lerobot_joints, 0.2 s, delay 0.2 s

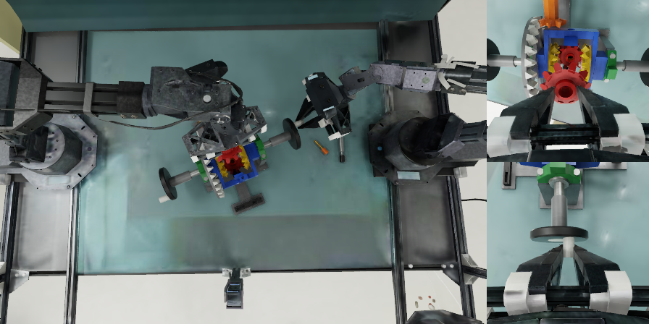R joints -27 -19 52 46 39 -81, 47 -166 122, -22 56 -80, 93 37 0, 12. L joints -2 19 -17 -4 88 -116, -28 14 197, -8 1 -100, 40 -91 -4, 28. Camera -161 -10 797, 16 -2 -99, -2 -100 2
{"right_j1.pos": -27.0, "right_j2.pos": -19.1, "right_j3.pos": 52.3, "right_j4.pos": 45.8, "right_j5.pos": 39.3, "right_j6.pos": -80.6, "right_grip.pos": 20, "left_j1.pos": -1.7, "left_j2.pos": 19.5, "left_j3.pos": -17.4, "left_j4.pos": -3.8, "left_j5.pos": 88.2, "left_j6.pos": -116.1, "left_grip.pos": 45}

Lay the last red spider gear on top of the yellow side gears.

{"right_j1.pos": -27.0, "right_j2.pos": -19.1, "right_j3.pos": 52.3, "right_j4.pos": 45.8, "right_j5.pos": 39.3, "right_j6.pos": -80.6, "right_grip.pos": 17, "left_j1.pos": -2.0, "left_j2.pos": 19.0, "left_j3.pos": -15.0, "left_j4.pos": -3.8, "left_j5.pos": 84.3, "left_j6.pos": -116.2, "left_grip.pos": 40}
